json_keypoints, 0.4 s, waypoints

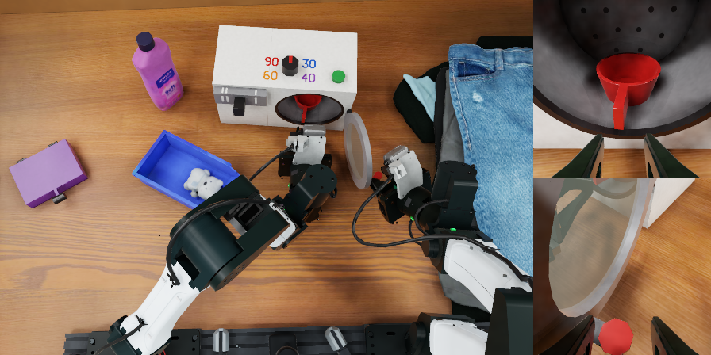R 311 -194 66, 68 44 -59, 54 -84 0, 34. L 416 -58 42, 97 -7 -23, -8 -100 -1, 25. Camera 28 28 894, 33 -1 -95, -2 -100 0
{"right": {"points": [229.4, -246.1, 136.2, 296.5, -171.0, 65.7, 325.6, -216.7, 65.5]}, "left": {"points": [299.8, -49.0, 68.7, 414.6, -80.4, 41.4, 418.1, -35.3, 42.0]}}

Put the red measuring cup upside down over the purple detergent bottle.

{"right": {"points": [229.3, -246.2, 136.2, 296.6, -171.1, 65.6, 325.7, -217.1, 65.4]}, "left": {"points": [309.0, -38.6, 69.9, 420.8, -79.4, 42.4, 428.1, -33.8, 43.0]}}
